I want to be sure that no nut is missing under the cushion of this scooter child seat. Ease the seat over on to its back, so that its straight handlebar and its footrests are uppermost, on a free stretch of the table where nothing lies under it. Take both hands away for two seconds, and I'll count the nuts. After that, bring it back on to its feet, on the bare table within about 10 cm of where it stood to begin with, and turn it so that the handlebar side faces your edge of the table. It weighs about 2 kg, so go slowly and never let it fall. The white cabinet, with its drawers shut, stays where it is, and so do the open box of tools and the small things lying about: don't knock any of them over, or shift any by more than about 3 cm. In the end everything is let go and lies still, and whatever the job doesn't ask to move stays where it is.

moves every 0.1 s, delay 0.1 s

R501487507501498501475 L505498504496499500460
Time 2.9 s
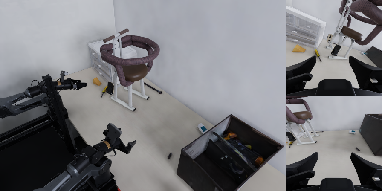C537 R481697425558534574575512435099 L403690531583523552556466424099

R502474515501496502475 L510496508493498500460
R503461521502494501488 L514491512491497499469
R503464517503495499500 L511486510493498497488
R504465519503495499500 L513487509494498496500
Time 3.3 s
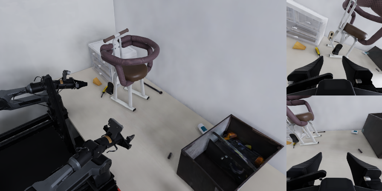C537 R481691429554537576577515437075 L406691533581530551559463428055

R504466522503495499500 L516491510493498496500
R505460527503494499500 L519493512492498495500
R504468520503495499500 L515491510494498495500
R503468521503496499500 L515492510494498494500
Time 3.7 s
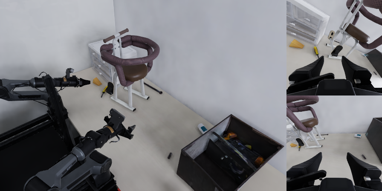C537 R482681436551536578579517441075 L410691536580533550560457433053

R503467524502495500500 L516495511494498494500
R503461529503495500500 L519496512493498494500
R502469523503496499500 L515494510495499494500
R501470523503496499500 L515494510496500494500
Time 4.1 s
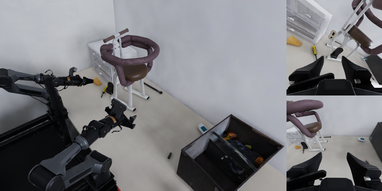C537 R483672443547535581581519445075 L414692539579535551561450439053

R501468526503496500500 L517496511495500495500
R501462530503497500500 L519498513493500494500
R501471522502498499500 L516496510495500495500
R501473522501498499500 L516496510495500494500
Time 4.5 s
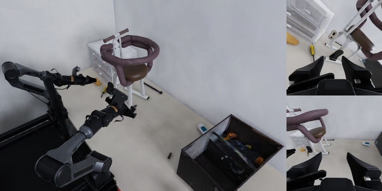C537 R483662451543533584583522449075 L418693542579536549561444444053

R501472525501498499500 L517497513495500494500
R500467530 L519498515493499494500
R500474522501498499500 L516496511496500495500
R500474522502499499500 L515496512496501495500
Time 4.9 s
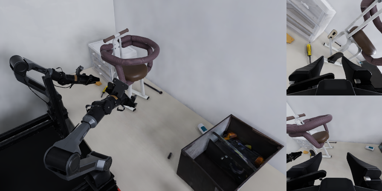C537 R483654459541532586584523451075 L423695545580537547559437449053

R500472525 L515498515494501494500
R499468530502499500500 L518499516493501494500
R500475522 L515498510495501495500
R499476523501499498500 L514499512495501495500
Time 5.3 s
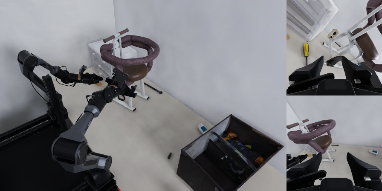C537 R483645467540530587585525453075 L427697549581538544557432454053

R498474526501499498500 L514500514494501494500
R497467530502499498500 L516501516493502493500
R498475522 L513499511495502494500
R498475523502500499500 L513500512495502495500
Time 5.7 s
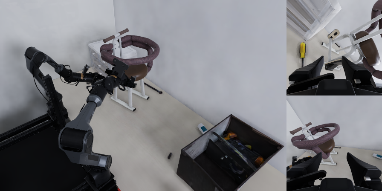C537 R482638476538529588585525454074 L431699553583538541554426459053

R498473526502501498500 L514502514493502495500
R497469531503501498500 L516504517492502494500
R498476522502501498500 L513502512494502495500
R497476522502501498500 L513503511494503495500
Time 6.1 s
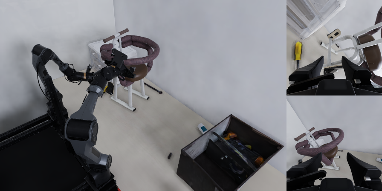C537 R480630484539527588585526455074 L435701557585538536550421465053

R496473526503501498500 L514505513493503494500
R495469531503501498500 L515508516492503494500
R497477523502501498500 L512505511495502495500
R496477522502502498500 L512506510495502495500
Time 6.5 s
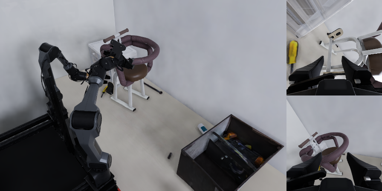C537 R479622493539524589585527455074 L438704561588537531546416471053

R496475524503502497500 L513507509494503495500
R496473526504502497500 L514508510493503495500
R496477522503502498500 L512507508494503495500
R497481518503502498500 L511506506495502495500
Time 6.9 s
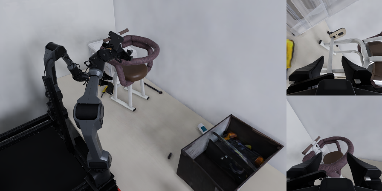C537 R477614501541520589585527455074 L442708563589537526543413477053

R497484515503502498500 L509504505496502496500
R498486513502501498500 L508503504497501496500
R499488511502501498500 L507502504498501496500
R499489508 L507501503498501497500
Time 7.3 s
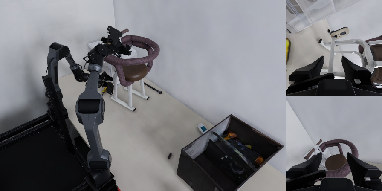C537 R476610507542518589585528455074 L444711564591536523540410481053

R498491507 L506500503499501497500
R498491507501501498500 L506499503499501497500
R498491507 L506500502499502497500
R499492507501501498500 L506500502498502497500
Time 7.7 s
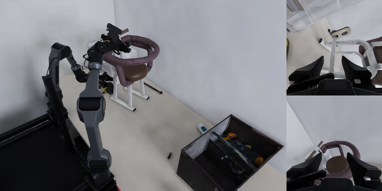C537 R475608509542517589584529455074 L446713565591535522539409483053

R500494504 L505499502499501497500
R500496502 L504497502
R500496501 L503496502
R500496500 L503496502
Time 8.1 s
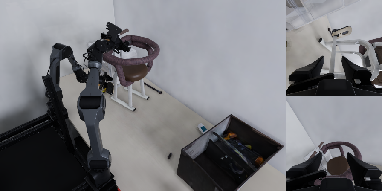C537 R475607511542516589584529455074 L446713565592535520538409484053

R501496500 L502496502
R501497500 L502496502
L502497502
L501498501
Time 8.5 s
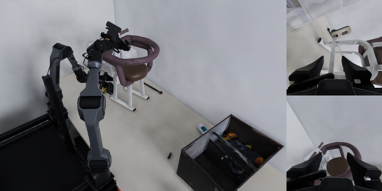C537 R475606511543515589584528454074 L447713565592533520537408483053

hold
hold
hold
L509505501501501500500
L517508502
